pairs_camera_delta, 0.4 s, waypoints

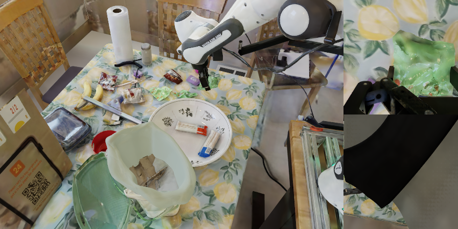R 162 -140 1206, 36 62 69, -4 75 -66, 79. Camera 902, 0 -65 -76

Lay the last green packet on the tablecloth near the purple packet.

position x=+14 y=+20 z=+37 rotation rx=+0.8 ry=+0.9 rz=-0.3 grip=-10
